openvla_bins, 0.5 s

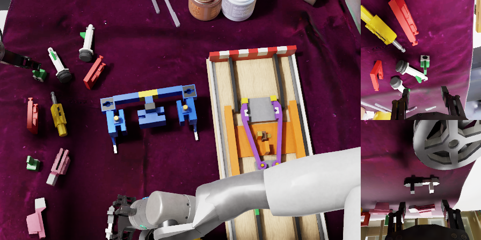R -138 217 1025, -49 25 84, -6 95 -32, 62. L -359 -129 1092, 14 5 99, -96 -24 15, 57. Camera 1113, 0 -32 -95

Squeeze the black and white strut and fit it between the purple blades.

128 128 128 128 128 128 224 129 131 142 126 120 136 203
